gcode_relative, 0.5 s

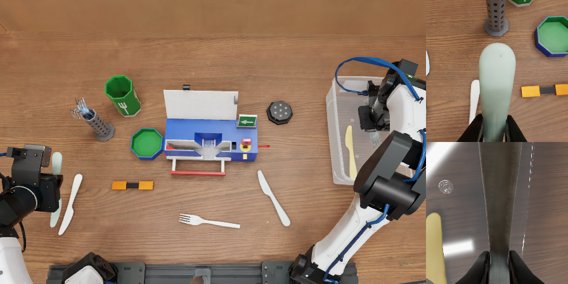R 394 -491 58, 1 -26 -97, -2 -97 26, 16. L 212 323 212, 57 -6 -82, -9 -100 0, 17. Camera 53 -32 861, 35 1 -94, -1 -100 -1

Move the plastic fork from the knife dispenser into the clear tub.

T1 G91 G1 X-0.2 Y0.6 Z-17.1 A0.2 B0.0 C0.0 S11.8
T2 G91 G1 X0.0 Y0.0 Z0.0 A0.0 B0.0 C0.0 S10.0
